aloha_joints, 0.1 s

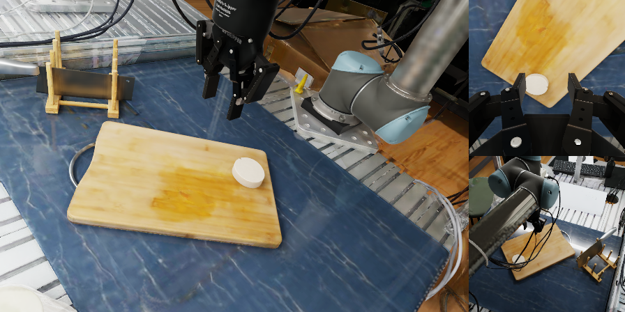R joints -10 -87 89 -90 -88 -7, 506 26 192, -4 3 -100, -2 -100 -3, 53. Camera 836 301 449, -65 -43 -63, -70 65 28
[-0.181, -1.524, 1.551, -1.562, -1.538, -0.116, 0.61]

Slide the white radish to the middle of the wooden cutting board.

[-0.149, -1.659, 1.766, -1.666, -1.542, 0.093, 0.43]
